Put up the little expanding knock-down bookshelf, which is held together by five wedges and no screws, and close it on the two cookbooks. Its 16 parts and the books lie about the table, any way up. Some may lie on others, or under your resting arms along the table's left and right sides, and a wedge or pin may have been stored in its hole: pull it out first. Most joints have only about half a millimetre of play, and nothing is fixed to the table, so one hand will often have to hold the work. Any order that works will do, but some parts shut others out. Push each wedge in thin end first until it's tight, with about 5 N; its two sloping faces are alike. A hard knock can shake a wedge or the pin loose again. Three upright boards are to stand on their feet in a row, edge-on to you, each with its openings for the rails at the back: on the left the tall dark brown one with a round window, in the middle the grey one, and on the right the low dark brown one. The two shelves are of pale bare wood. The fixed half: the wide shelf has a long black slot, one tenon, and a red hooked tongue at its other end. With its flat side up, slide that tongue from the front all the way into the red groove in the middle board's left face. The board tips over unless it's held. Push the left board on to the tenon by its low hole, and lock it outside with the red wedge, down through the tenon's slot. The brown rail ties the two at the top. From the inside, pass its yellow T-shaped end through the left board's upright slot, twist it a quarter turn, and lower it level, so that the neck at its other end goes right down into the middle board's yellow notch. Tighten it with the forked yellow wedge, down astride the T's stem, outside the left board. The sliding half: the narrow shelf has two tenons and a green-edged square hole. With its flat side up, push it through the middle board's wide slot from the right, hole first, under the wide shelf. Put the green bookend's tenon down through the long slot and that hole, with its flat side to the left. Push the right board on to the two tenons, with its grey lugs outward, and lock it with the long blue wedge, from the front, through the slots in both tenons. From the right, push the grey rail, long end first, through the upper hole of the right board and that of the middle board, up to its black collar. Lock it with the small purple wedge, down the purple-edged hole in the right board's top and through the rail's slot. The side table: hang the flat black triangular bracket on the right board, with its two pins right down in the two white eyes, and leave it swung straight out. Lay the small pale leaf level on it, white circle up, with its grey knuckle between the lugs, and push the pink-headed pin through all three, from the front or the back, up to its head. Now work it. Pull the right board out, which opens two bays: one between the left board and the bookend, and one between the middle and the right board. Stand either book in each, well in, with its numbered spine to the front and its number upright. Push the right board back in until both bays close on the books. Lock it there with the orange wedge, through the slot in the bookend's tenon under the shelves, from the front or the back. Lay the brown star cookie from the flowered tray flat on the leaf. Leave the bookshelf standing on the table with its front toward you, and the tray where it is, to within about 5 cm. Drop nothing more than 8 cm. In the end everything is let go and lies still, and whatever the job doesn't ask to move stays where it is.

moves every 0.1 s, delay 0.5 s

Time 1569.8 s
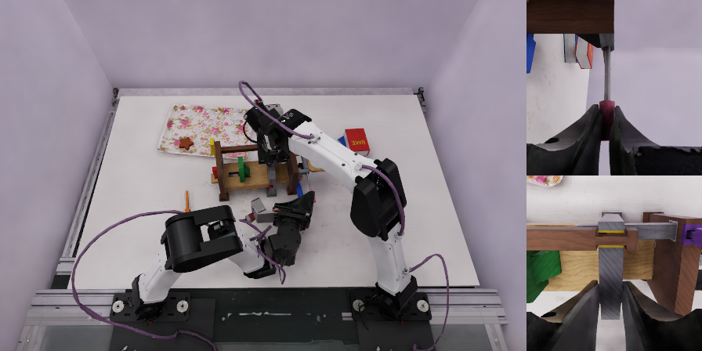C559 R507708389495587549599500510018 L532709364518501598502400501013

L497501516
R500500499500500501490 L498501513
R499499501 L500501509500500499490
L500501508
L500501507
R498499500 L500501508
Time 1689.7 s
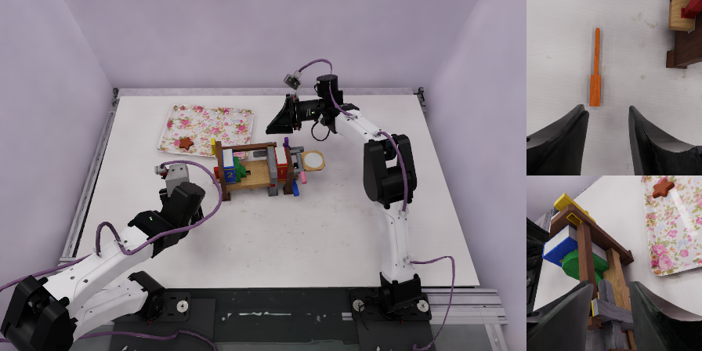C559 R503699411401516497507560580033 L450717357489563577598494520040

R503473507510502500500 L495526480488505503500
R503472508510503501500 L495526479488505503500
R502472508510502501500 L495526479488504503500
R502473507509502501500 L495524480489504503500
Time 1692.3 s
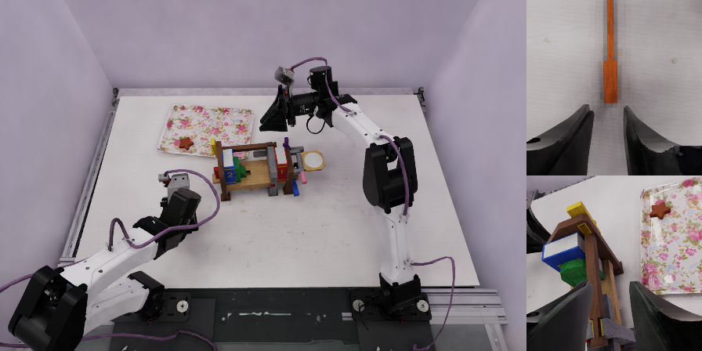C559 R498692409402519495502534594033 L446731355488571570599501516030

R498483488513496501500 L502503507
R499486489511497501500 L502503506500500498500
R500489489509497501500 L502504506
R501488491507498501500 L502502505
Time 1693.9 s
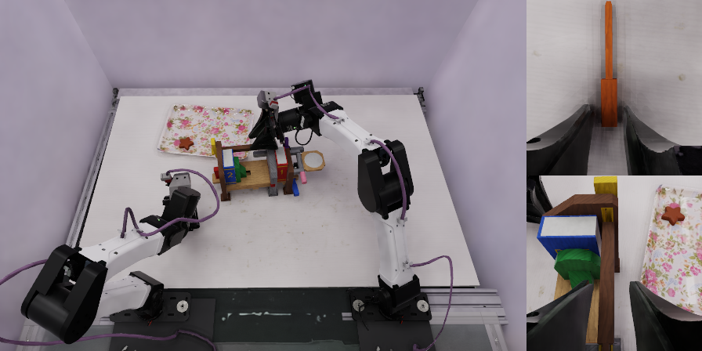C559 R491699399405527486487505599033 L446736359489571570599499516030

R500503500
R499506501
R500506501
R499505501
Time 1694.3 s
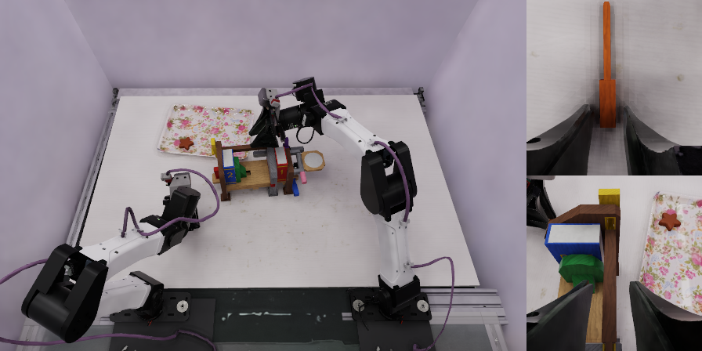C559 R491693398404526488487501599033 L446736359490571570599499515030

R499505501
R499505500
R500506500
R500506500
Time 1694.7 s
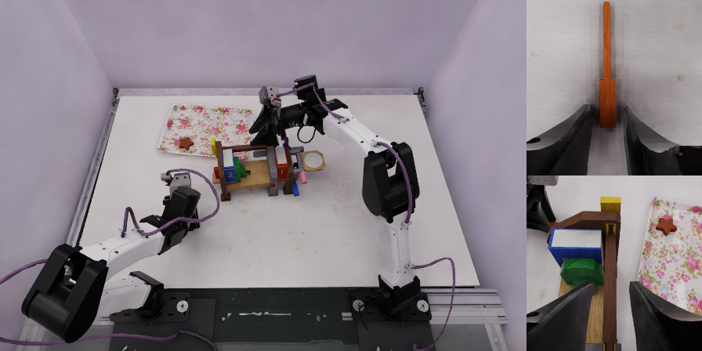C559 R491692398404525488487499599033 L446736359490571570599499515030

R500505500
R500505500 L500498501501500500470
R500506500 L500499501501500500470
R500505500 L500499500500500500481
R500503499 L500499500500500500488
L500499500500500500488
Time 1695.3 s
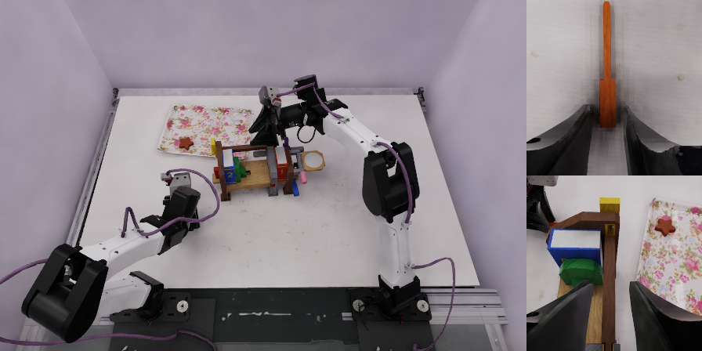C559 R491692398404525488487499599033 L446736359490571570599499515030

L500499500500500500488
hold
hold
R500498499
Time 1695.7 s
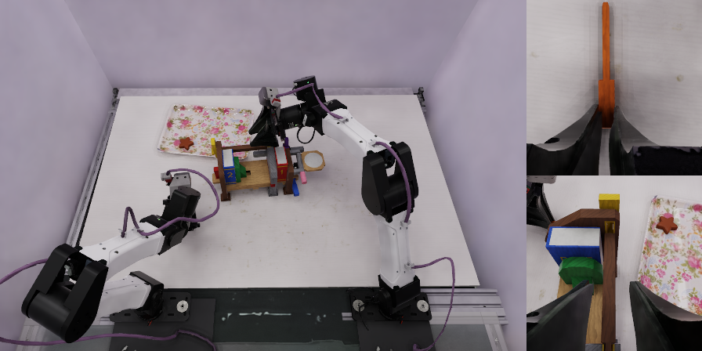C559 R491694399404526488488500599033 L446736359490571570599499515013

R500498500
R500498500
R500498500
R500498499
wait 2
R500498500
R500498500
R500498500
hold
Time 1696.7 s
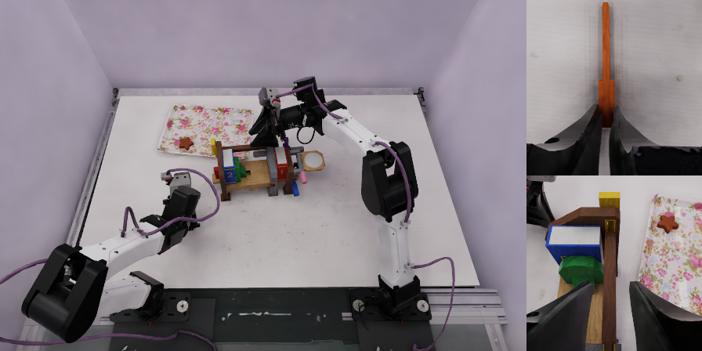C559 R491694398404526488488501599033 L446736359490571570599499515013

R496501500502500500500 L496497493498498501490
R493504501504500500500 L492493486495496503490
R491508501504500500500 L493489472496494503490
R490512501504501500500 L495488461498492502490
R493513502503501500500 L496496464499493502490
R495514503 L502499466500492501490
R496512505502503499500 L507503468500492502490
R496514504501503499500 L520503470500494501490
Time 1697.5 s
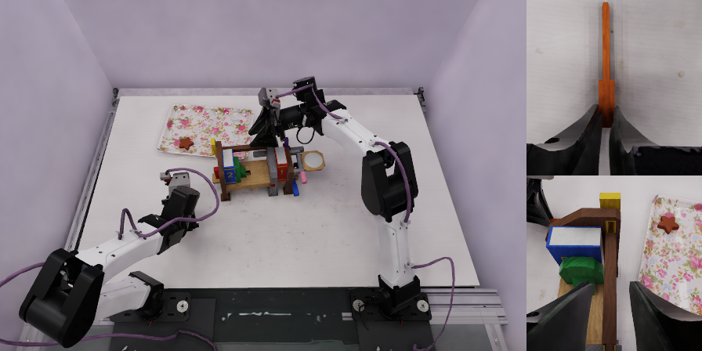C559 R490694398404525487487500599033 L445733357488571569599500517013

R496516504500503498500 L527499477502494500490
R496514505501503498500 L519497489503492499490
R496514505501503498500 L521500494503492500490
R496516506500503498500 L524502495502494500490
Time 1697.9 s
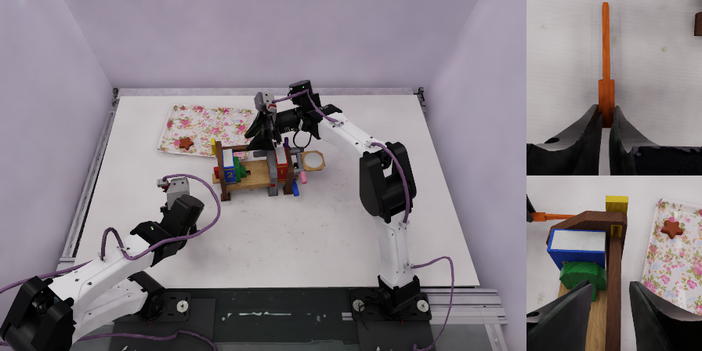C559 R488696397404525486485498599033 L449728349490569572599497517013

R497517506500503497500 L525500497503495501490
R498516506500503497500 L531500501503497501490
R499514506500504497500 L531501504503497501490
R499511506501504498500 L525502505503498502490
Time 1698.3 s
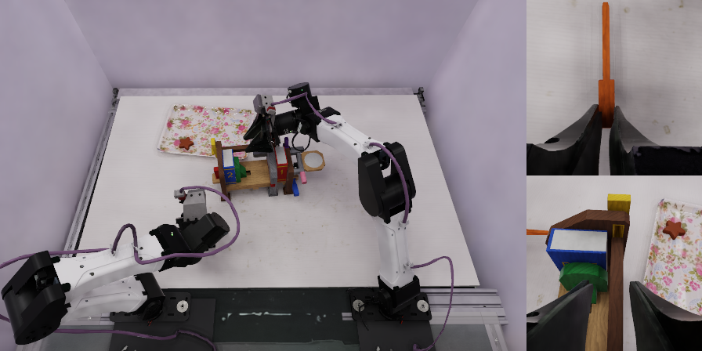C559 R487697396404524486485498599033 L460728342493570571599496514013

R499510506501504498500 L527503509503499502490
R499510506501504498500 L526503511504499502490
R500507506501503498500 L525502513504499501490
R500505505 L521503515504499501490
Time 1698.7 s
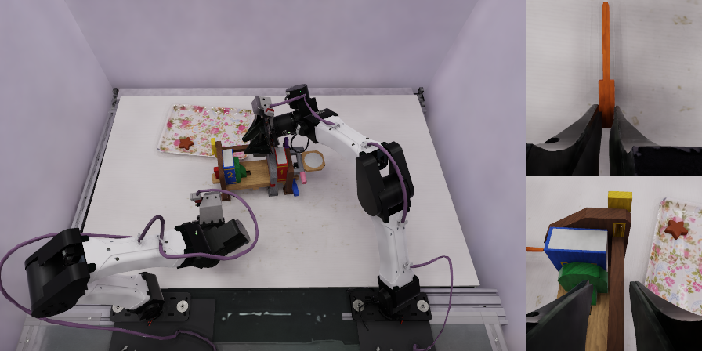C559 R487699396404524485484499599033 L470728341493570571599496514013

R500504503 L514503516504499501490
R500503502 L511503516503499502490
L508503515503499503490
L503502513503499503490
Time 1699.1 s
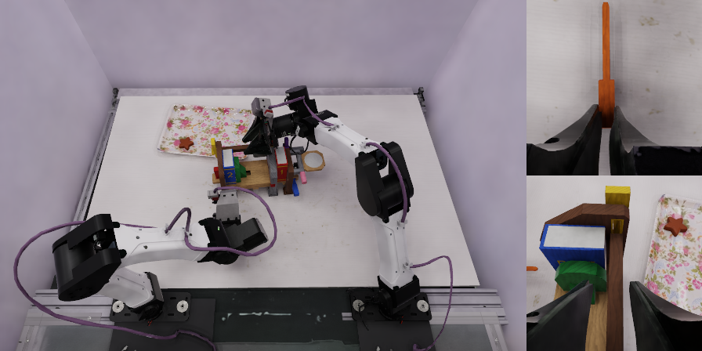C559 R486700396404525487486499599033 L480729343493570571599498513014

R500498500 L498503512502499504490
R500498500 L495503512502499504490
R500498500 L494504513502498504490
R500498500 L495504513502499504490
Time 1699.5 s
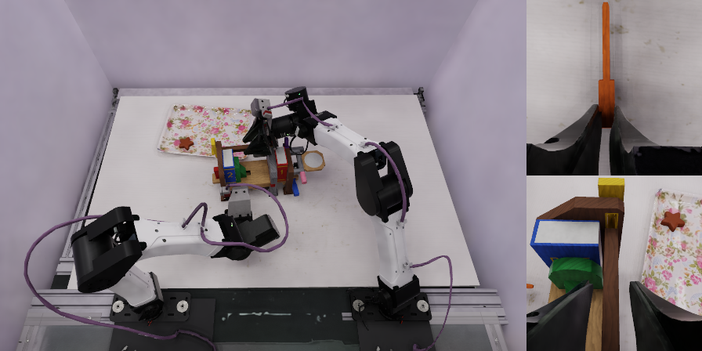C559 R487702397404527489488499599033 L487729346494570571599496512014

R500498499 L496504513502499503490
R500498500 L496504511502499503490
R500498499 L496503508501499503490
R500498499 L497504505501499503490
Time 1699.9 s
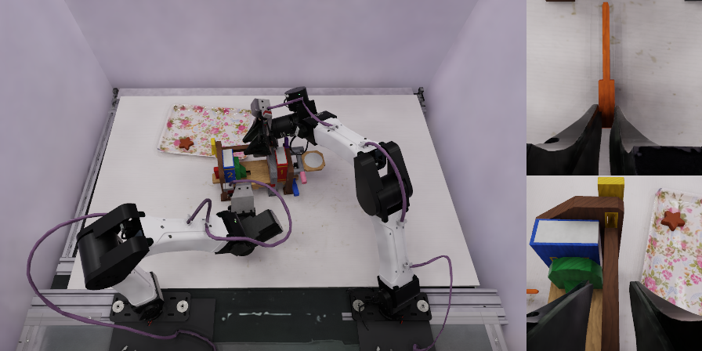C559 R487702397404527489488499599033 L488729349494569572599496512014

R500498499 L496504504501499503490
R500498499 L495504503501499503490
R500498499 L495504503501499503490
R500498499 L495504502501499503490
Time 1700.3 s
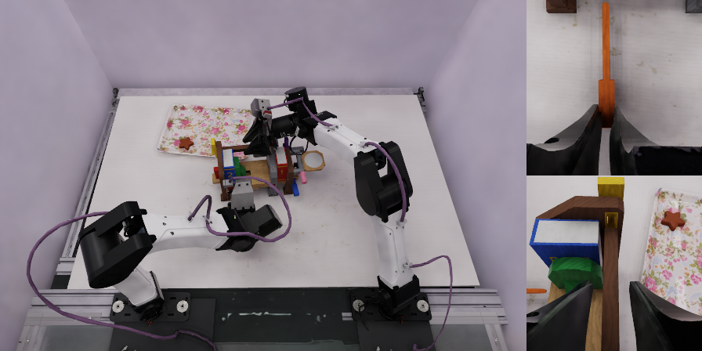C559 R487702397404527489488499599033 L488729352493569572599496513014

R500498499 L495503502
R500498499 L496501502
R500498499 L497500501
R500498499 L497500500
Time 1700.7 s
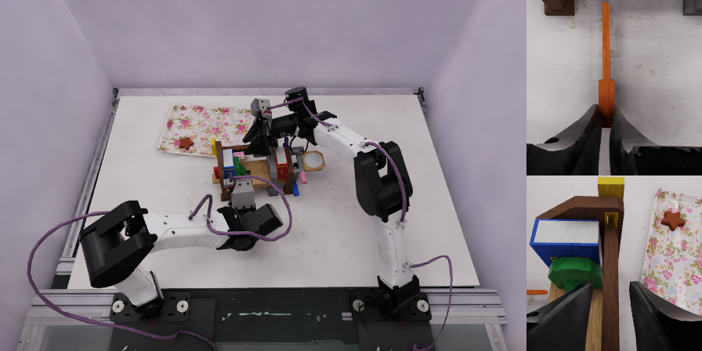C559 R487702397404527489488499599033 L488729352493569572599497513014

R500498499 L498501499
R500498499 L498501499
L499501499
L499501499
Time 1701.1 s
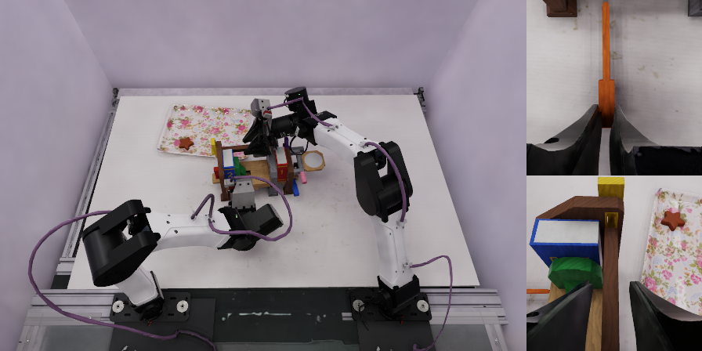C559 R487702397404527489488499599033 L487730353491568573599498513014

L499502498
L499501499
L499501499
L499501499
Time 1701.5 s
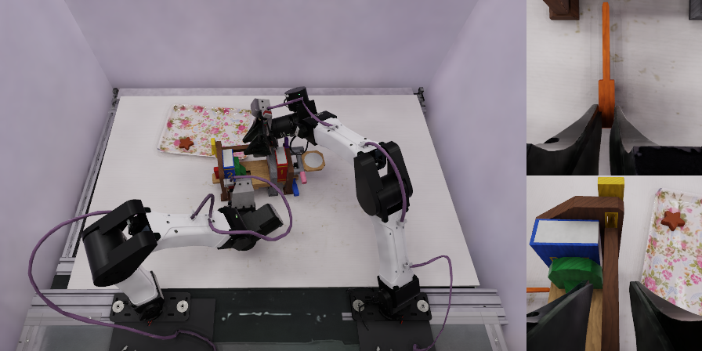C559 R486702397404526488488499599033 L487730353491567573599498514014

R499499500500500500466 L500501504
R500499500500500500466 L501500509500502500490
R500499500500500500478 L500500514
R500499500500500500487 L501500517
R500499500500500500487 L502502515
R500499500500500500487 L503502513
L505502509498502498490
L506501508498502497490
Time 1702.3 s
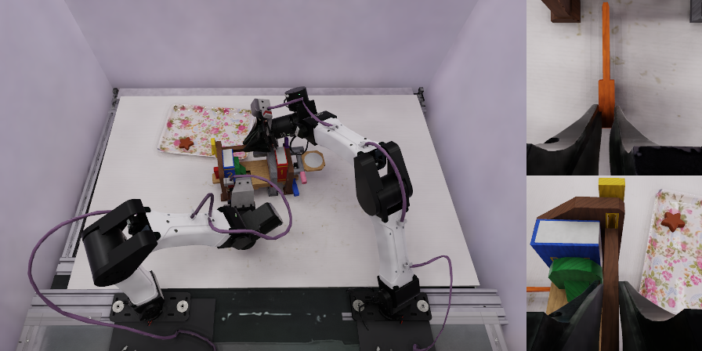C559 R486702397404526488487498599013 L486730355490567574599499514014

L506501508498501497490
L507501508498501497490
L507500509498501497490
L509499507499502497490
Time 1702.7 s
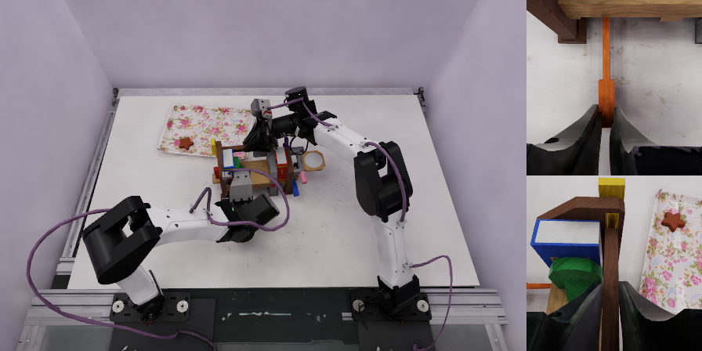C559 R486702397404526488487498599013 L485730359489566574599501514014

L511497506499502496490
L512496504499502496490
L512496503499502496490
L511496503499502496490
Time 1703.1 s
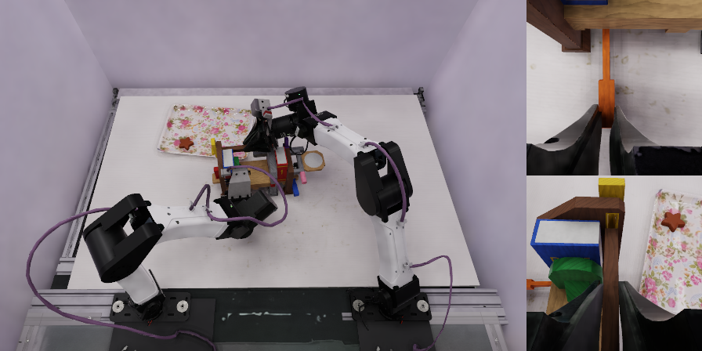C559 R486702397404526488487498599013 L483731361488566574599501515014

L511496503499502496490
L510496503499502496490
L508497502499501497490
L504499501
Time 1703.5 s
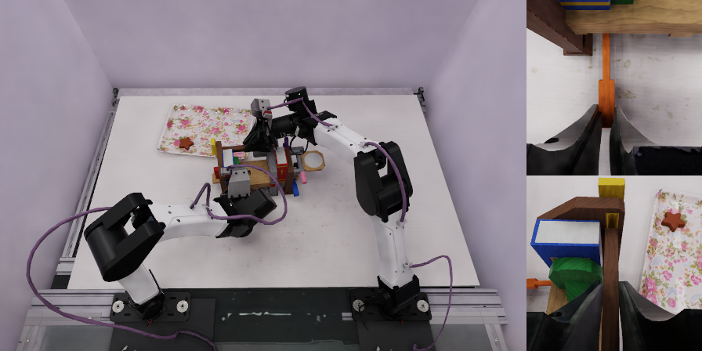C559 R486702397404526488487499599013 L483731362487566574599502515014

hold
hold
hold
hold
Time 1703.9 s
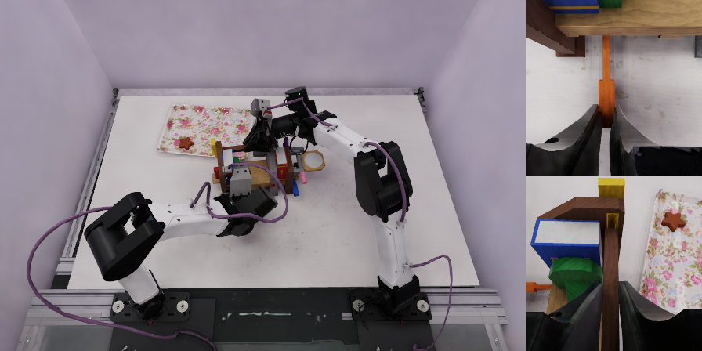C559 R486702397404526488487499599013 L485730363490567573599500514014

L499501501
L498501502
L498501502
L499500503
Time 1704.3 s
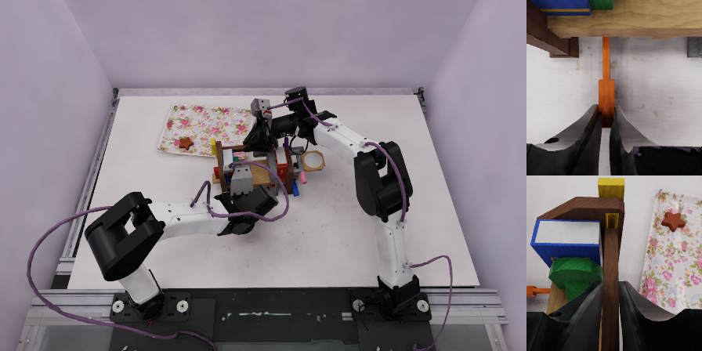C559 R486702397404526488487499599013 L486730363491568573599499514014

L500500503
L500500504
L501500504501501500490
L501499505
L501499506
L501499508
L501499510
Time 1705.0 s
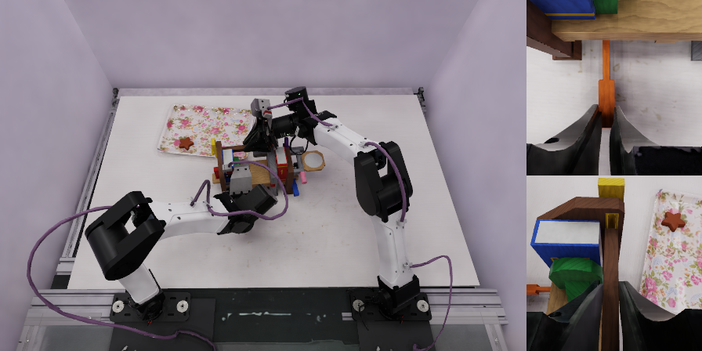C559 R486702397404526488487499599014 L485730364490568573599499514014

L501498512
L501498511
L501498511502499498490
L502496511503498498490
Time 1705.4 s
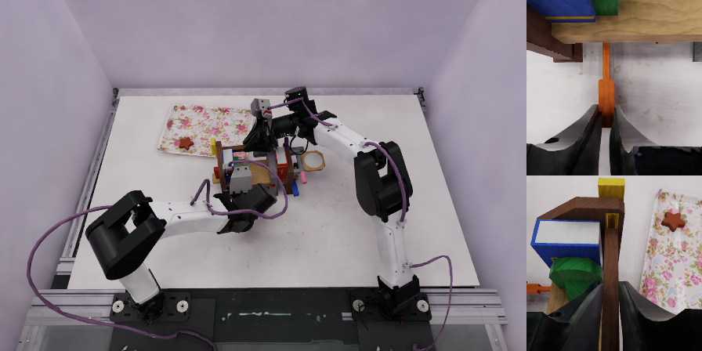C559 R487702397404527488487499599014 L485731364490568573599500513014

L502495511504498498490
L502495511504498498490
L502494511504498498490
L502494511504498498490
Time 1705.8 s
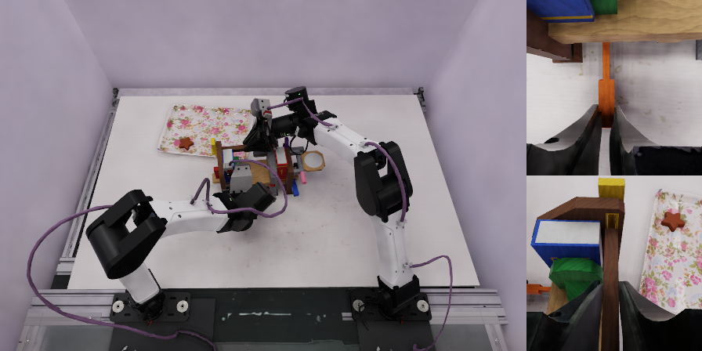C559 R486702397404527488487499599014 L484731364491570571599501511014

L502494510504498498490
L502494508504498498490
R500501497 L502495507503498498490
R499501497 L501495506503499498490
R499501497 L501495506503499499490
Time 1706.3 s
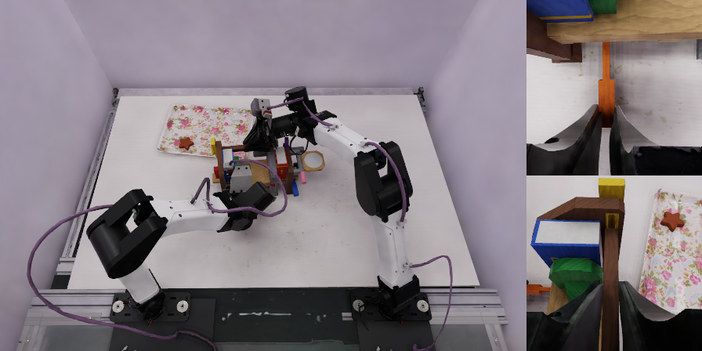C559 R487702398404527489488498599013 L484732365491570571599501511014

R499501496 L501495505503499499490
R499501496 L501495504503499499490
R499501496 L501495504503499499490
R499501496 L501495504503499499490
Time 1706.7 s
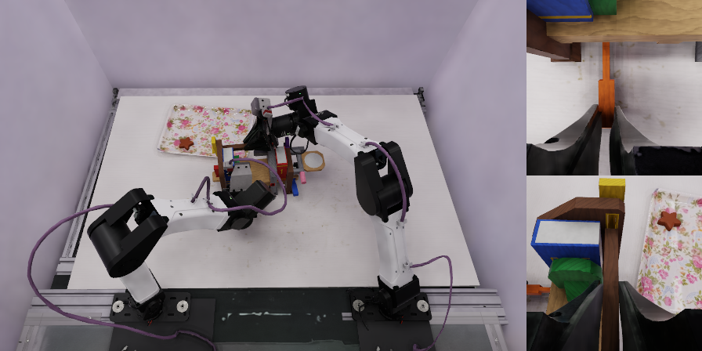C559 R487702398404527490489497599013 L485732366491569571599500512014

R499501496 L501495504503499499490
R499501496 L501495503
R499501496 L501495504503499499490
R499501496 L501495503503499499490
R500501496 L501495503
R500501496 L501495503
R499501496 L501495503
R500501496 L501496501503499499490
R500501496 L502496498504500499490
R500501496 L501497495504500499490
R500501496 L501498493504500499490
R500501496 L500499491504501499490
R500501497 L501496491504501500490
R500501497 L501494491503501500490
R500501497 L501493493
R500501497 L501493494
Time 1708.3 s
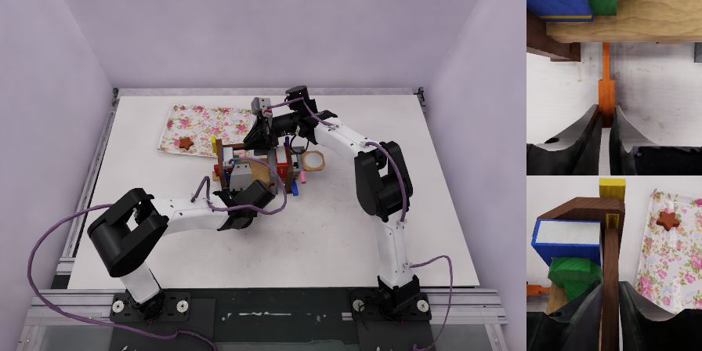C559 R487702399404527490489497599013 L485732366491569572599500512013

R500501497 L501493494
R500501498 L501493494
R500501498 L501493494
R500501498 L501493494
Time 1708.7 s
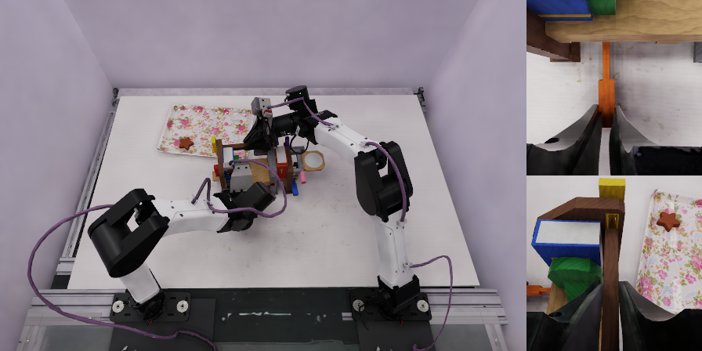C559 R487701398404527490488497599013 L485732366491568573599500512014

L500494494
L499496495
L499503493
R500502503 L498505494
R500502504 L498505495
R501502504 L498504495
R501502504500503499490 L498504495
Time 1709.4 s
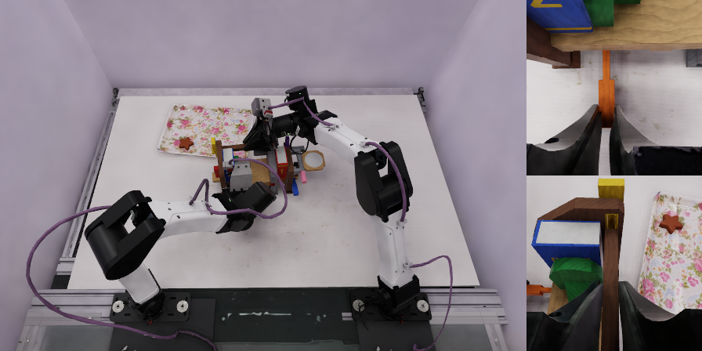C559 R487701397404525488486497599013 L485729366491565575599499512014

R501502504500503499490 L498504496
R502502504499503499490 L498504496
R502501504499503498490 L498504497
R502501504499503498490 L498504497
R502501504 L498504497
R501500504 L498504497
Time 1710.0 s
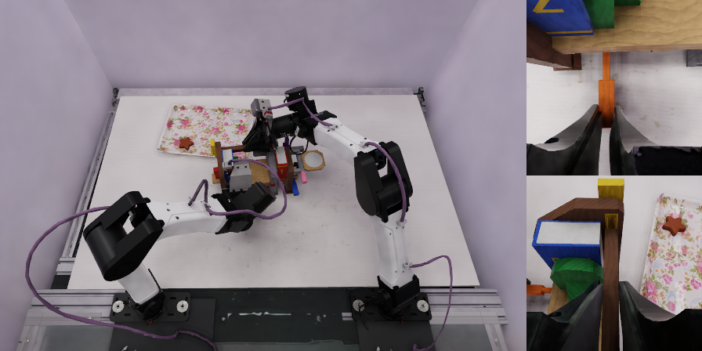C559 R486701397404525487485497599014 L485729366492565575599499512014

R501500504 L498504497
R501500504 L498504497
R501500504 L499503497
R501499503 L499503498
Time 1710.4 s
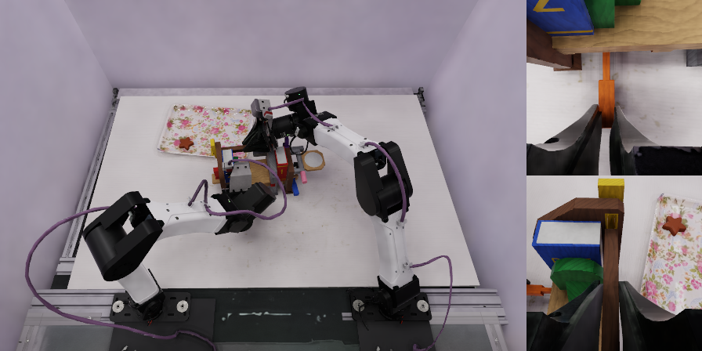C559 R486701397404525487486498599013 L485729366492565575599499512014

R501499503 L499503498
R500499502 L499503498
R500499502 L499503498
R501499502 L499503498
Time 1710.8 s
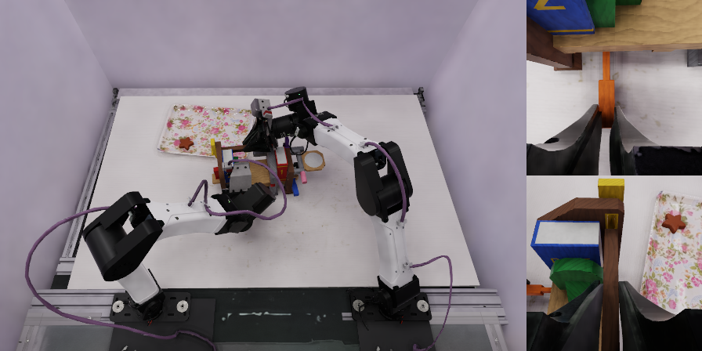C559 R486702397404526488487499599013 L485729366492565575599499512014

R501499502 L499503498
R500499502 L499503498
R500499502 L499503498
R500499502 L499503498
R500499502 L499503498
R500499502 L499502501499500500490
R500499502 L499501504500499500490
R500499502 L500501506
L501501508
L501500510
L501500512
L501500515
L500499517
L500498518501499500490
L500499519
L500500517
L500501513
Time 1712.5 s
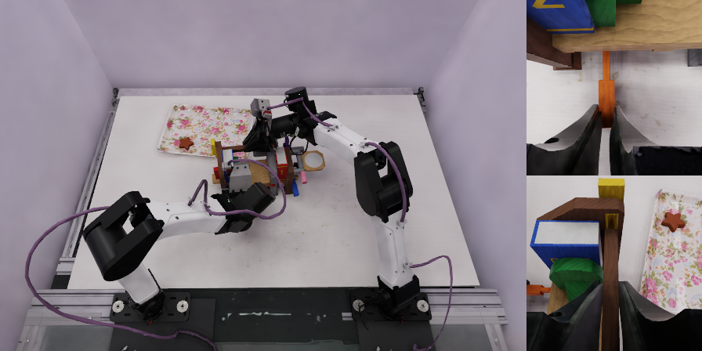C559 R486702397404526488488499599013 L485730366492566575599498512014

L500501510
L500501510
L500500510
L500500510
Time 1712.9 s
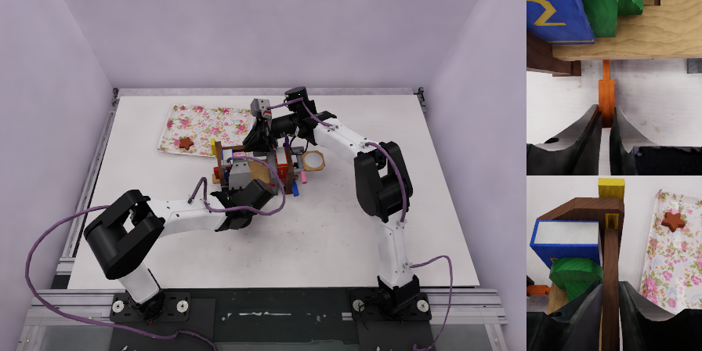C559 R486702397404527488488499599013 L485729368492566574599497513014

L500500510
L500500508
L501500505
L501500502
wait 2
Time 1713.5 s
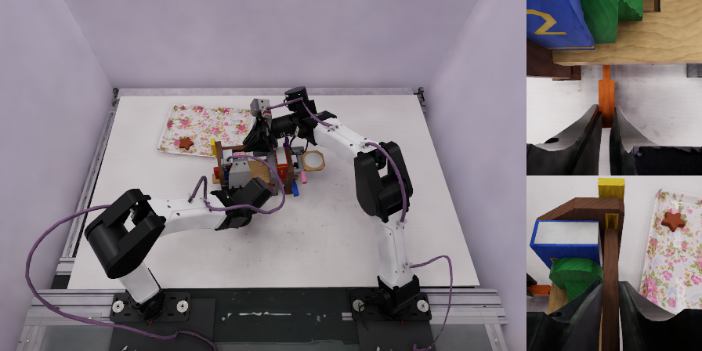C559 R486702397404527488488499599013 L485730369492566575599497513014

hold
R500501500 L501499502
R501503500 L501498504
R501506500499500499490 L501497506501499499490
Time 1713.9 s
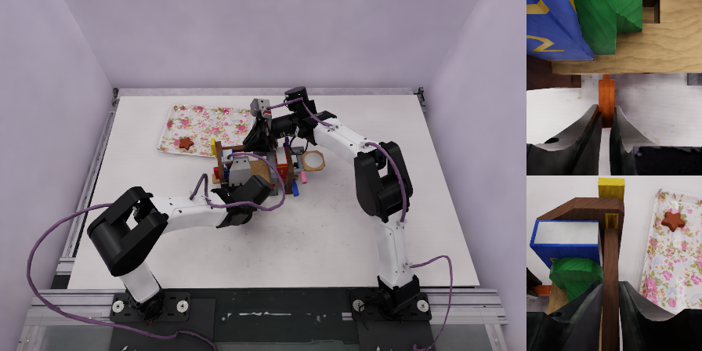C559 R486702397404527489488499599013 L484730371491566575599498513014

R501509499498500499490 L500496507502498499490
R501512496496500498490 L500494508503498499490
R501515493494499497490 L500493509504498498490
R500517489492498497490 L500491510505498498490
R501518486490498497490 L500489512506497498490
R500517484489497497490 L500487514507496497490
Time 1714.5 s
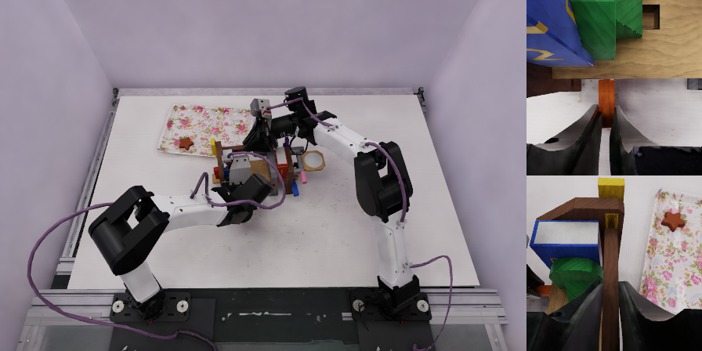C559 R486702397404527489488499599013 L484730372491565575599498514014

R500517481488496497490 L500485516508495497490
R500517481488496497490 L500485516508495497490
R500517481488496497490 L500485515508495497490
R501516487491498498490 L500488511506497497490
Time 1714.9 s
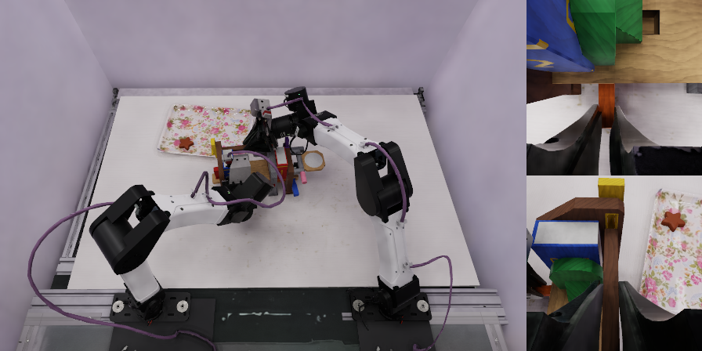C559 R486702397404527489488499599013 L484730372490565575599499514014

R501515492493499498490 L501491508504498498490
R502514496495500498490 L501493506503498498490
R501511497496500498490 L501494504503499498490
R501508498497500499490 L501496503502499499490
R501505499498500500490 L501497501501500499490
R501503500500500500490 L501498500
R501500501501500501490 L501500498499500500490
R501499501 L501501497
L501500497
L501500497
L501500497
L501500497
L501500497
L501500497
L500500497
L500500497
L500501497
L500500498
L500500498
hold
L500500498
hold
R500500499500499501523 L498501498499500500540
R500501498500499500523 L497501498499500500540
R502497498499499500521 L498499494499500500540
R504494498 L501495492501500499519
R508487499 L503490489502500498515
R509479500 L505486487503500497508
